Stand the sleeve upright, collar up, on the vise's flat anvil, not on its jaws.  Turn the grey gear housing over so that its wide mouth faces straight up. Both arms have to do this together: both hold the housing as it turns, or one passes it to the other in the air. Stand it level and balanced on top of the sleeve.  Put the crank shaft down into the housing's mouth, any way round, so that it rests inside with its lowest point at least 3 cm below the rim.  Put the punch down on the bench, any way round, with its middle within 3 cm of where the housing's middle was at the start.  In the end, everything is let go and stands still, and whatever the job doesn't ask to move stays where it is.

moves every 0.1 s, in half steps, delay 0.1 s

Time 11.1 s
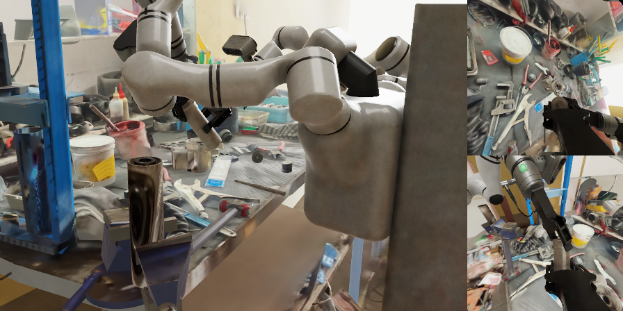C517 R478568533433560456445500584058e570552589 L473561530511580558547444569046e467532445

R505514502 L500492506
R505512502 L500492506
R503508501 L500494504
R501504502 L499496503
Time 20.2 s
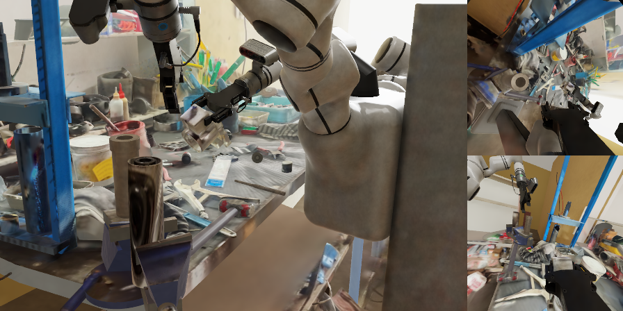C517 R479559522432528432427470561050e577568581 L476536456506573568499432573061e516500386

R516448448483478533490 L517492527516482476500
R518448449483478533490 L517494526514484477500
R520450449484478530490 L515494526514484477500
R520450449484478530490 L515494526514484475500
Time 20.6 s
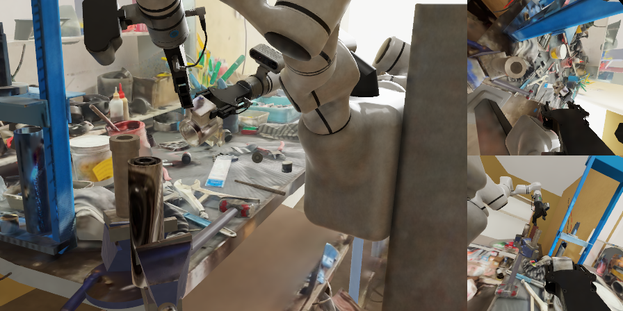C517 R483552512440509421426457551050e576575574 L480534462509564577478426564061e519502384

R520448449484476530490 L517492527516482474500
R522446448482476531490 L517492527516482476500
R522446448483476533490 L517494526514484477500
R522448452486476529490 L514494524513484480500
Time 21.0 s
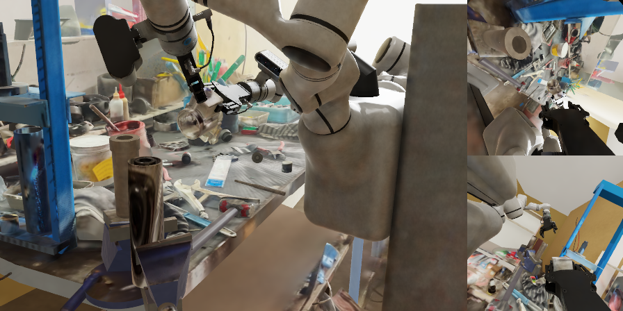C517 R486546502454492412429444543050e571578568 L483533467509553584458426552061e523505383

R516458470488484518490e480490499 L509496516509490486500
R514462475490488517490e487490505 L508496514508492488500
R510466481490490517490 L508496514508490488500
R510466481491488514490 L510496513506492489500
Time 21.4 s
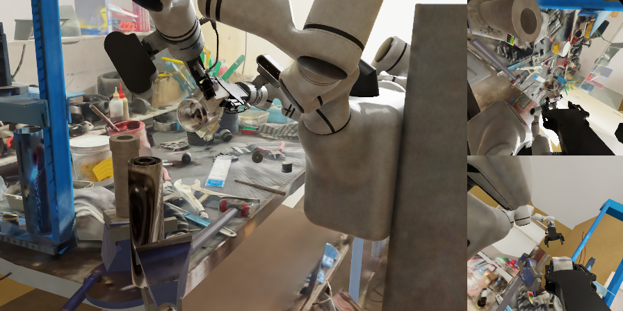C517 R489541496464483408432437538050e567577565 L485532471508547588447428544061e527506382

R511468480491490514490 L506496510505494491500
R509470490491494510490 L503498507504496494500
R508474493492494507490e494488513 L502498506505496496500
R506472493493494509490e494484517 L502498506504496494500
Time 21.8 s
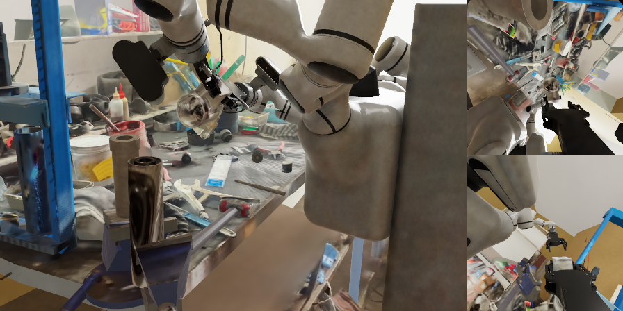C517 R491539492471478407434433536050e564576564 L486531472507544590442429539061e529507381

R505474496495496509490 L504498505504496494500
R506474493493496509490 L504498505502496495500
R507474491493494509490 L504498505502496495500
R507474495491494506490 L502498506
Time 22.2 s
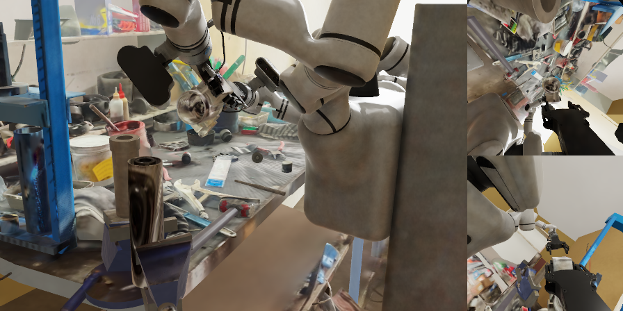C517 R491538490476476406437430534050e562574565 L487531473506542591438431536061e530508381

R504476500493498503490e497492510
R501480504e503492512
R501482508
R501482508
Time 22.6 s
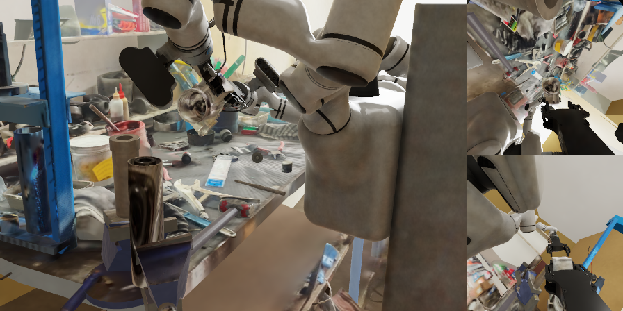C517 R491537489477475406437431534050e561573566 L487531474506542591438431536061e531508381

R502482506
R501486504
R499492503
R499496503
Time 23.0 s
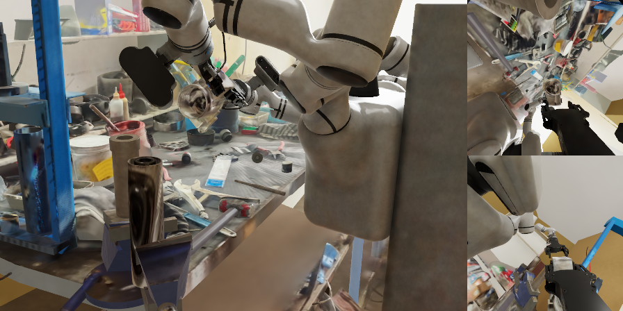C517 R492535490477473406437431535050e561573566 L487531474506542591438431536061e531508381

hold
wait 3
L505502513494492502500
L512504525488486507500
L515516537486484508500
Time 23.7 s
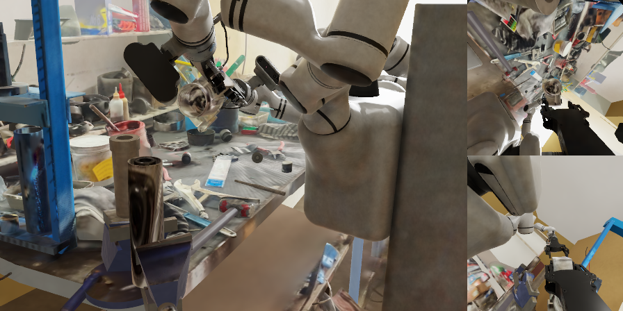C517 R492535490477473407437431536050e562573566 L488530477501545589438430536061e534507382

L512522545485484506500
Re502490514 L505528545491490504500
Re503488518 L497530542
L498522527
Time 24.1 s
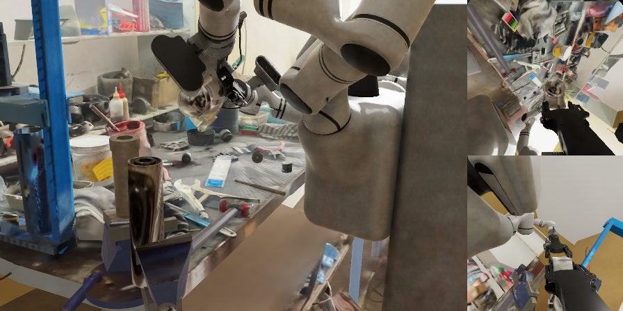C517 R492535490477473407437431536050e562572567 L489535486492550586437431535061e538505383

L502512514
R503502497 L500504504498502501460
L501502502498502501460
L498500501500500500460
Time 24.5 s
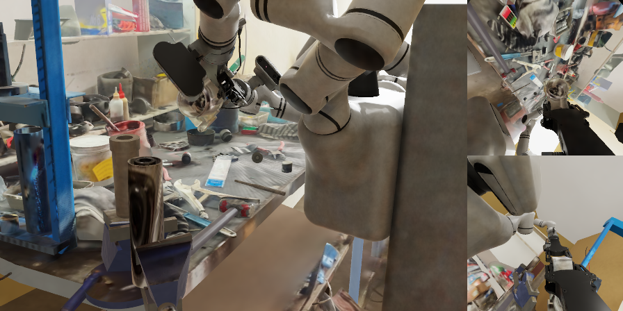C517 R491535490476473407437431536050e562572568 L489536488493551586437431536050e537504383

L498500501500500500460
L498500501500500500460
hold
hold
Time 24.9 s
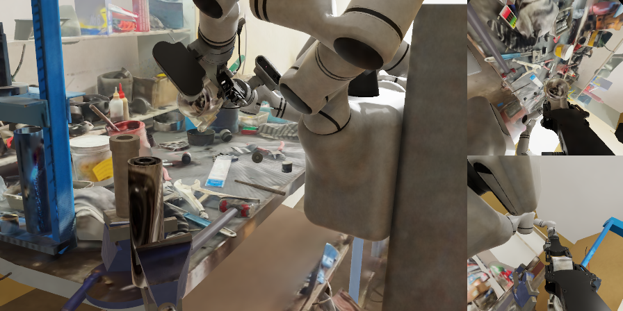C517 R491535490476473407437431536050e562572568 L489536488493551586437431536050e536503383

R501500497501500502514
R502500499501500502512
R502500499500498500511
R496508500 L501494502
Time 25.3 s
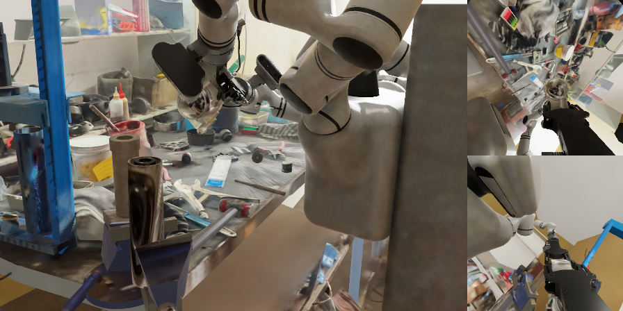C517 R492534490478472407438430536060e562572568 L489537487493552585437431537050e536503383

R494508500 L501494502
R496506501 L498496501
hold
R507510527
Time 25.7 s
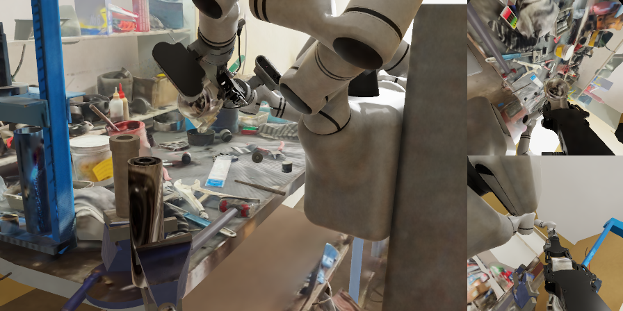C517 R492535490477473407437431536061e562571569 L489537488493551586437431536050e536503383

R513518555
R509516555
R510524546514500498461 L500484474499500503490
R514534546527498498461 L503470447499502503490
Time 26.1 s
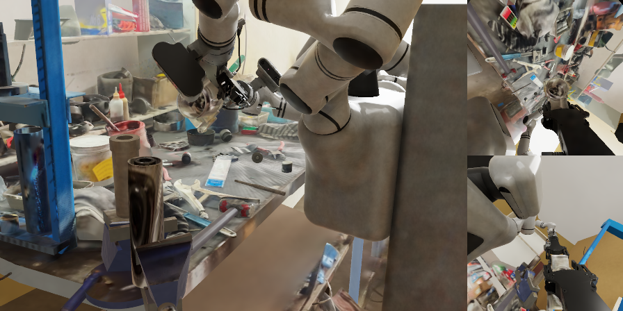C517 R494538499478476406437430533049e564569573 L489536486494552585438431537050e537504383

R510526537523498497472 L499474455
R508526525525498498491 L493486473494508511490
R510532520533496497500 L491496478486518523490
R511536522540496497500 L485498478483520526490
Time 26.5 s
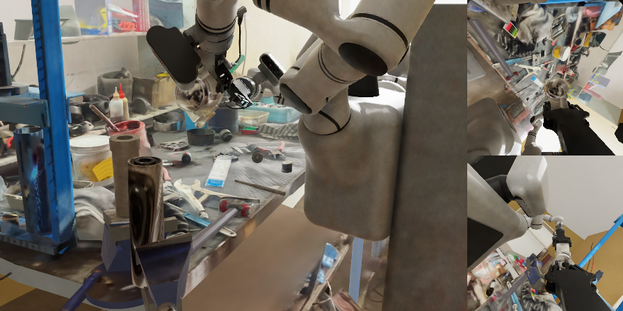C517 R497544505480495402435426517022e564562580 L488532479494555584446428543050e536505383

R511536522540496499500 L485500480483520526490
R513536523540494499500 L486502482483520526490e461494500
R513536523540494497500 L486502482482520525490e462494502
R512534523540496497500 L487500484483522526490
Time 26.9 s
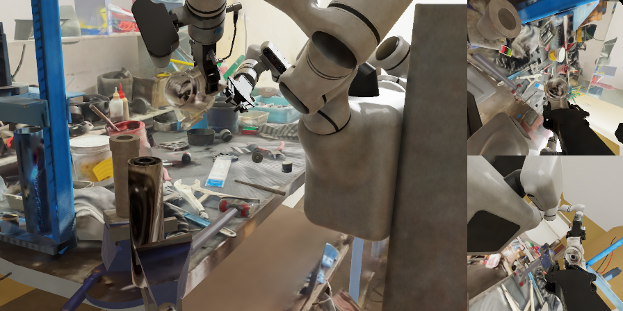C517 R499552509484523404434425494022e563551585 L485532474495563577467426558050e530503383

R512534523540496497500 L486498482483520526490
R513534523539494500500 L485500480483520526490
R513534523539494500500 L484500481483520526490
R513534523540494497500 L484502481483520526490
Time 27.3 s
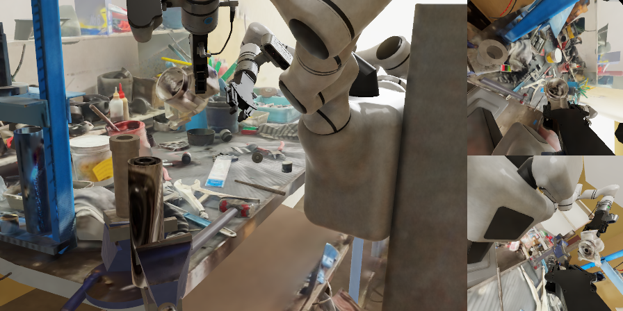C517 R502559513487548413433431472022e561540588 L482531471493570571491429570050e525501384

R513534523540494497500 L484500483483520526490
R512534523540494499500 L484500481483520526490
R512532525540496499500 L484500481483520526490
R513532523539496500500 L481500480483518526490
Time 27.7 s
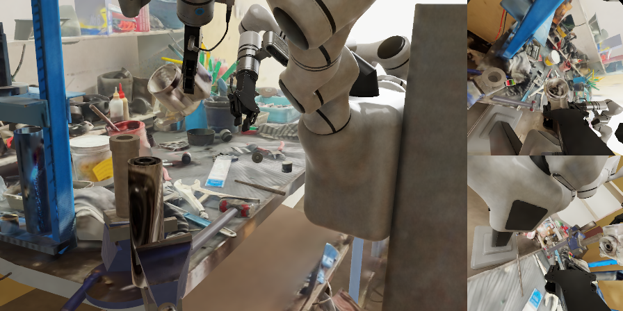C517 R504567518491571430433444452022e558531587 L480531467489576564515438577050e521499386

R513532523539494500500e480468487 L482500481483518526490
R512532525540494497500e475470480 L482500481483518526490
R513532523540494497500 L483500479481520527490
R513534521538492498500 L481500480483518526490
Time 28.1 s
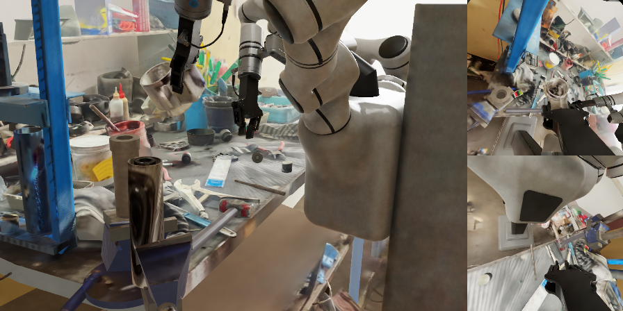C517 R507574523495587451433461437022e554524584 L477531463483581556537452580050e519498387

R513532521538492498500 L481500480483518526490
R513532523538494498500 L481498480483518526490
R513530521538494498500 L483500479481518527490
R513532521540494497500 L481500480481520527490
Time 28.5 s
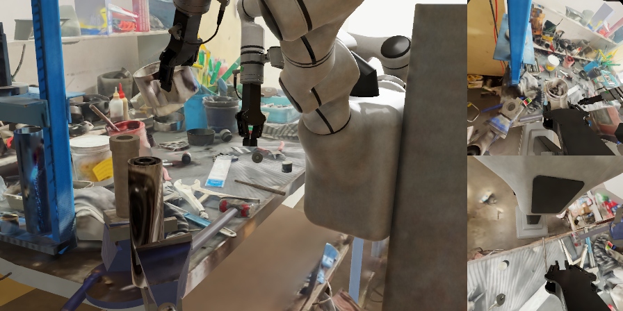C517 R510581528498597476435481426022e549518579 L473530460475583550555470578050e517498387

R513534521540492497500 L481502480483520526490
R516546509528492500500 L484500481486514523490e487510499
R518552497515496500500 L487500484488510518490e488510498
R519550493508498499500 L487498488490510517490
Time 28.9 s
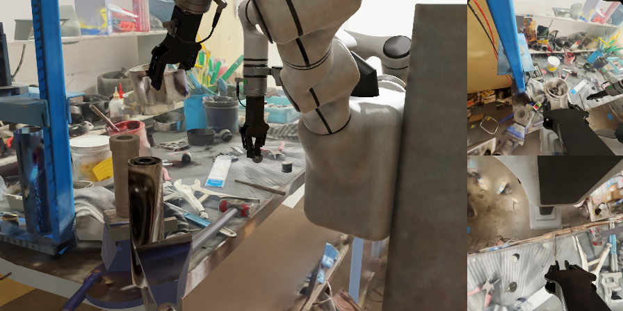C517 R512589530499600497438497422022e545517573 L471530457468583546568487572050e515499387

R515542494507498497500 L489500489493508514490
R509526496 L492500490495502509490
R507520495 L491500493496500506490
R507522495 L491500493494502507490
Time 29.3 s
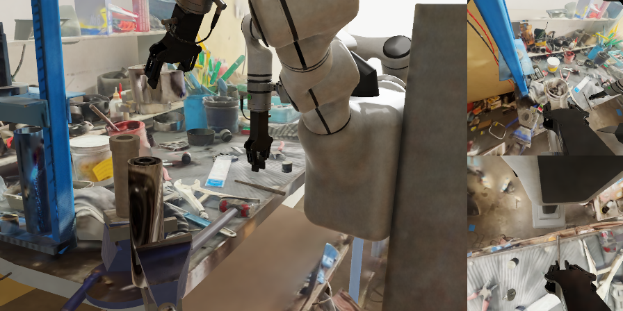C517 R514595529500600500438500421022e543520572 L470530456465582544571493570050e515500386

R509522494 L491500493494502507490
R507518497 L491500493496502506490
R506516498 L491500493496502506490
R506516498 L493500492496500506490
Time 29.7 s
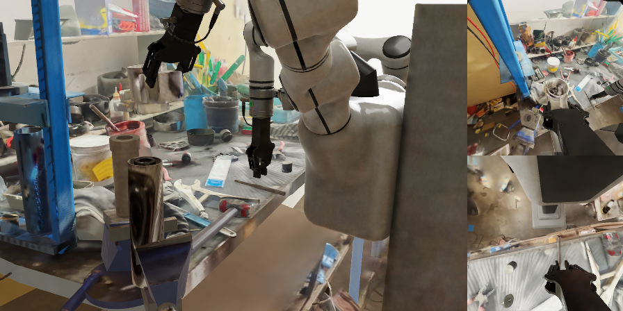C517 R516599528500600500439500421022e543522573 L470530455464582544574497568050e515500386

R507514495 L493500492496500506490
R507514495 L493500492
R504510499e501516502 L491500493
R503504501e501514502 L493500494
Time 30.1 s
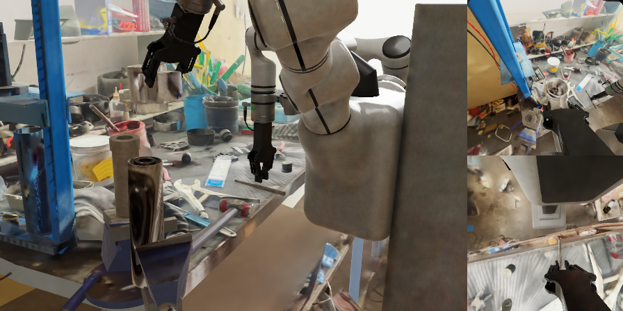C517 R516601528500600500439500421022e543524573 L469530455463582543574499567050e515500386

L494500496
L494500496
L494500496
L495500498
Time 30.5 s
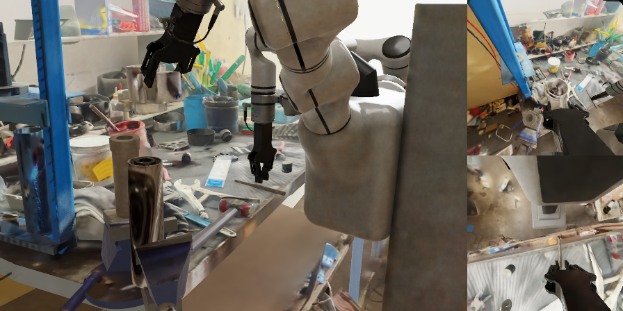C517 R517601528500600500438500421022e543525573 L469530454462582543574499567050e515500386

hold
hold
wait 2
L495500472
L492500443501500504490
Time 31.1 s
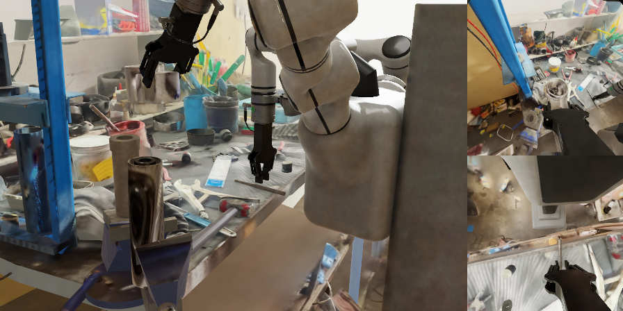C517 R517601528500600500438500421022e543525573 L468530453462582542575501566050e515502385

L489500425505498502490
L490500426507498501490
L494500453506498500490
L496500452
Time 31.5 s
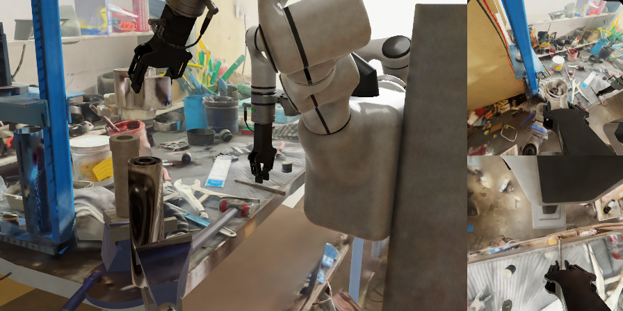C517 R517601528500600500438500421022e543525573 L466530439460580544574501567050e519507383

L493498440505500502490e535510490
L493500451504496500490e540504493
R497516499 L495504455504494499490
R495532498 L494504448505500502490
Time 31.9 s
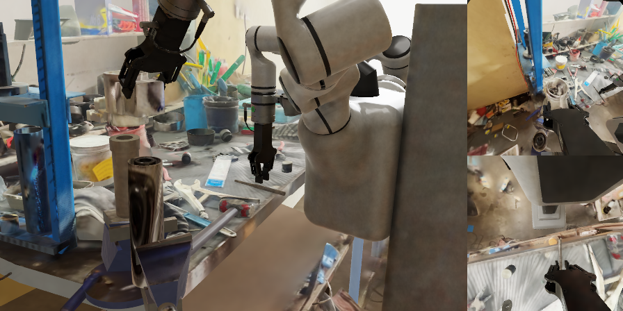C517 R516602528500600500438500421022e543526573 L465530430459579545575501566050e524510381

R497528499 L497518460
R499516498 L501528487e535514495
R499510498500500500491 L503522501e538502498
R499508498500500500491 L501514497
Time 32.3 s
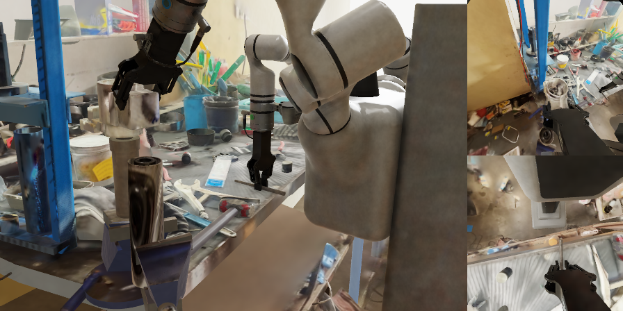C517 R516606528500600500438500421019e543528573 L464534424458578546574501567050e527512380

R500506500498500501481 L503506501499500498514
R500502500498500501485 L503502503500500500512
R500500500500500500491 L503502503500500500511
R500502500500500500491 L506508498
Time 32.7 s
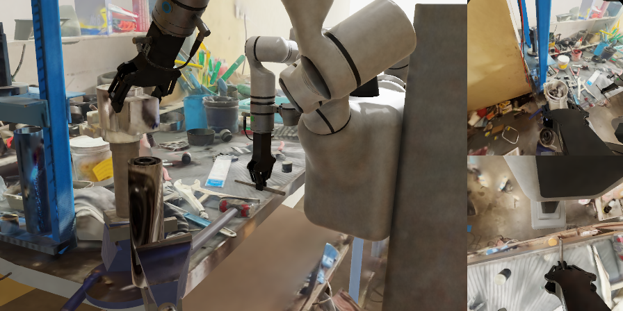C517 R516607528500600500438500421010e543528573 L464534425457577546574501568060e529512380

R500502500500500500491 L506506498
L506506498
L506504498
R493464505 L514482488
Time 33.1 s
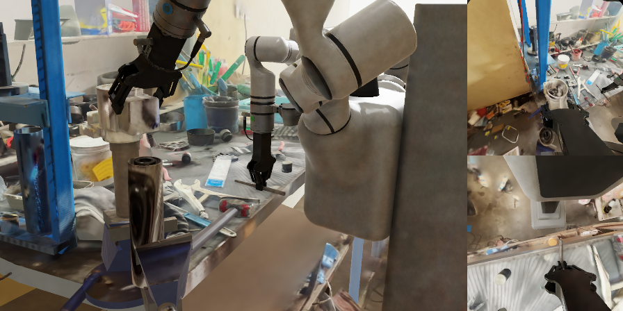C517 R516607528500600500438500421010e543527573 L464535425457578546574501567061e529511380

R487430510501504502491 L524460475
R464438529500520504491 L534454499500504500500
R451468545499532507491 L542458529499506498500e528458515
R467488535500524504491 L528476526497506499500e531464513
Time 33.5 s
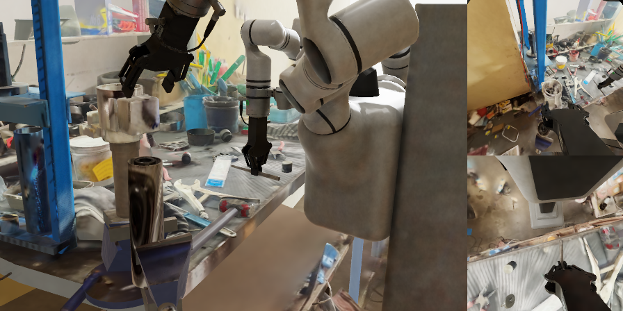C517 R511597532498600499430498429010e544523574 L471526425459578548576501565061e531507381

R471494529498522505491 L517496532497504499500
R464498534498526505491 L520500555498506501500
R462498535498526505491 L521500556497508503500
R464498534498526505491 L518504555497510503500
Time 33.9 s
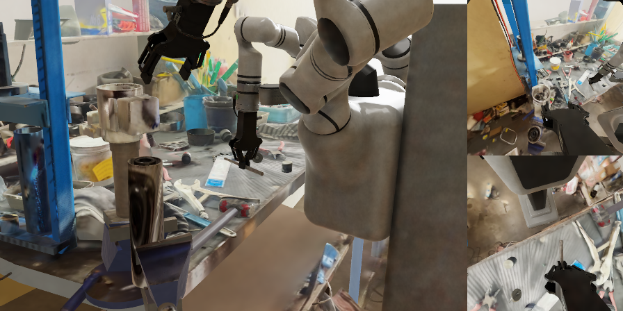C517 R504596539495600499419495441010e546523576 L474525434460578548578502562061e534503383

R459498538498530505491 L519506563496510501500e509488505
R465498536498526505491e501510504 L516504556496508501500e507486508
R464498534498526505491e501512504 L513510555498508501500
R463502536497528503491 L515512563498510501500
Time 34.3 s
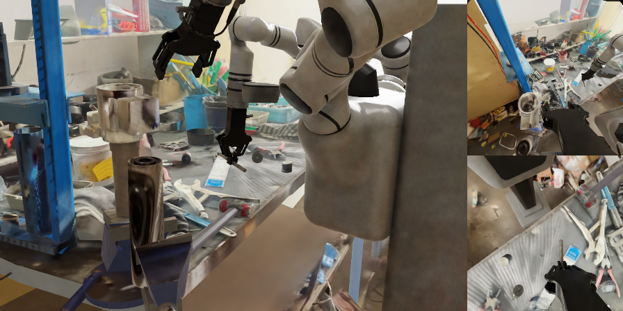C517 R497596546491600499410491458010e547523577 L477526446462578550582503558061e534501384

R466500533497524503491 L514510557496510501500
R465498531498526505491 L512514558496510501500
R460498535498530505491 L511518565497512503500
R466498533498524505491 L510516556497512503500
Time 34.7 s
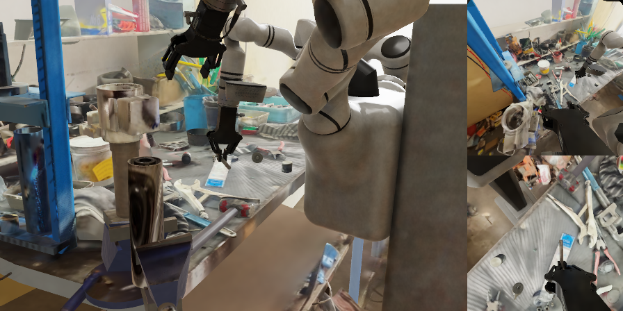C517 R490596553488599499404488477010e546524577 L480528459464578551585505552061e532499385

R465498531498524505491 L510516558496510501500
R458498536498528505491 L510518567496510501500
R463498532498526505491 L510518558496512501500
R465508525498520505491 L510518556496512501500
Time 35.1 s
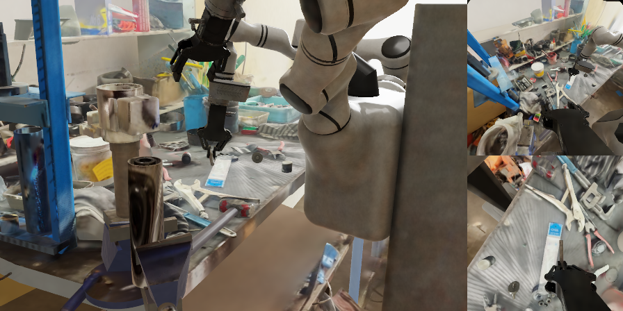C517 R483596560485599500401485495010e545524575 L482531471467578552589507546061e527495387

R463518526498518505491 L511518565496510501500
R468518522499514503491 L510518556496510501500
R478524509500506500491 L511522554496512501500
R481530501 L512524562497510503500
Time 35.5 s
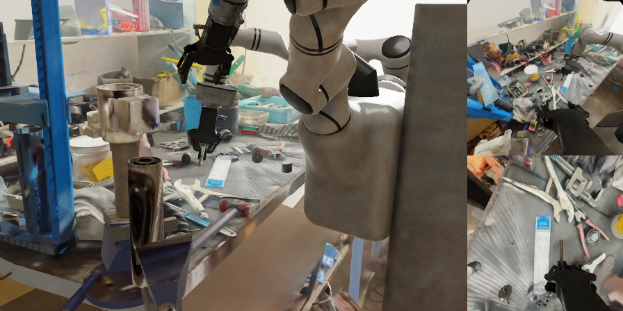C517 R477600565483599501402483504010e543526573 L483534482469579554591508540061e520491391

R486528502 L512522556496510501500e453478528
R492520501 L513526555496512501500e451478533
R497516497 L517524564497514503500
R499516498 L520524555497512503500
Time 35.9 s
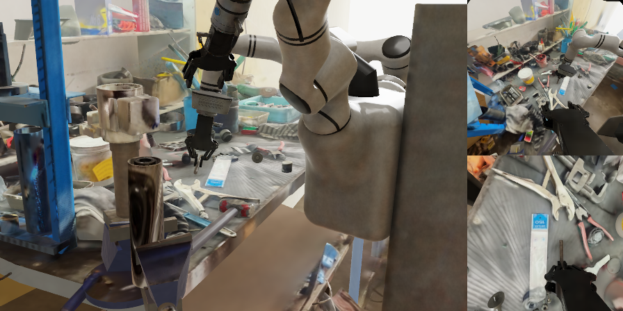C517 R475605565483599501402483504010e542528571 L486538495472579555593510534061e512486397

R500508500 L519526553495512504461
L519530559495512504461
L520528555496512501473
R497500499500500500514 L523530553496512501492
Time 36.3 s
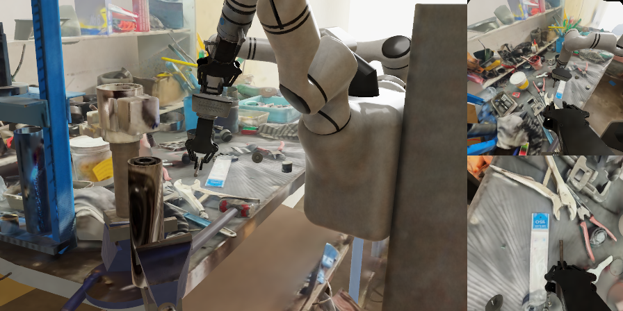C517 R475606565483599501402483504010e542529571 L489543505474579555595512528023e504482407

R497500499500500500508 L523532558497512503500
R497498499501500502505 L525530550497512503500
R506474500 L526532548496512501500
R512448502 L528536553496512501500
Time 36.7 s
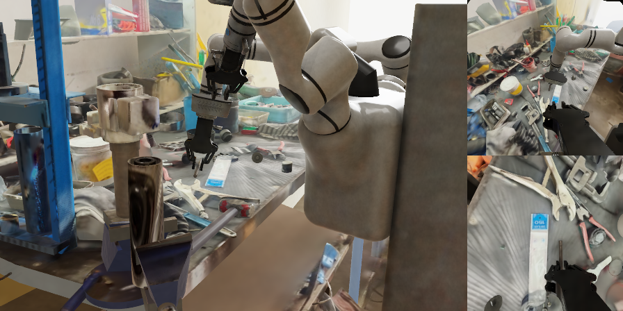C517 R476605564483599501402483504017e542527572 L492548516476579556597513522022e498479418

R507442501 L526534548496512501500
R515444511 L526534543497512503500
R528442526 L527536545497510503500
R531444533 L531536546495512504500
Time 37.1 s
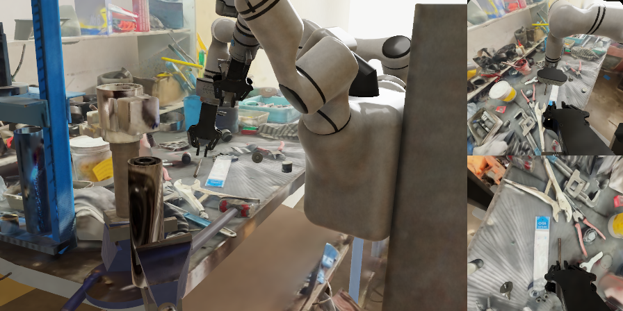C517 R479593566483598501402483503017e545523575 L497555526478580556598515516022e493477430

R536464546 L531536544496512501500
R541478555 L528534547498510501500e504492563
R547486563 L528536547496510501500e507494566
R528492538e525508524 L523518532499508503500
